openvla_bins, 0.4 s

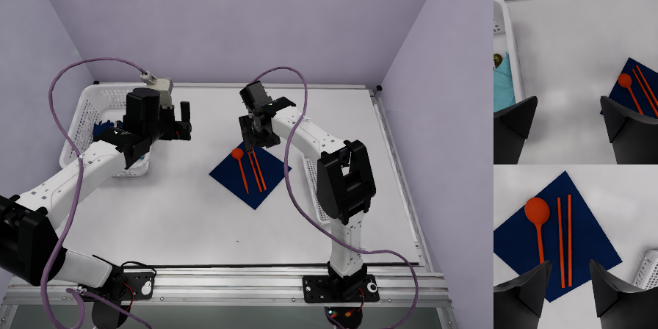R 36 -59 941, -12 10 99, 97 -21 14, 49. L -206 -114 847, 16 -45 88, 99 10 -13, 86. Camera 869, 1 -52 -85

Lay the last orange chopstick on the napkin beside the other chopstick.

128 128 128 128 128 128 147 128 128 128 128 128 128 255
